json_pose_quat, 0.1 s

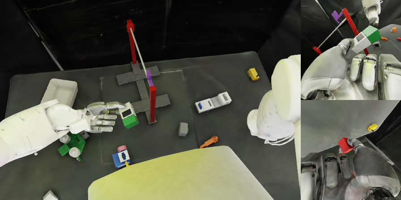R 349 -498 70, 42 -20 -88, 63 77 13, 25, tips -49 -79 198, -46 -112 198, -27 -77 97, -7 -79 92, 11 -86 82. L 432 73 179, -12 -95 27, -16 -25 -95, 25, tips -47 76 195, -48 112 195, -27 78 98, -5 80 94, 13 86 84. Camera 171 32 800, 41 -7 -91, -17 -99 0
{"right": {"position": [0.349, -0.498, 0.070], "rotation": [0.239, 0.339, 0.910, -0.019], "gripper": 0.025, "thumb": [-0.049, -0.079, 0.198], "index": [-0.046, -0.112, 0.198], "middle": [-0.027, -0.077, 0.097], "ring": [-0.007, -0.079, 0.092], "little": [0.011, -0.086, 0.082]}, "left": {"position": [0.432, 0.073, 0.179], "rotation": [0.100, 0.001, -0.603, 0.791], "gripper": 0.025, "thumb": [-0.047, 0.076, 0.195], "index": [-0.048, 0.112, 0.195], "middle": [-0.027, 0.078, 0.098], "ring": [-0.005, 0.080, 0.094], "little": [0.013, 0.086, 0.084]}}

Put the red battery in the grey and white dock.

{"right": {"position": [0.354, -0.489, 0.072], "rotation": [0.230, 0.400, 0.887, 0.031], "gripper": 0.000}, "left": {"rotation": [0.100, 0.001, -0.603, 0.792], "gripper": 0.000, "ring": [-0.005, 0.079, 0.094]}}
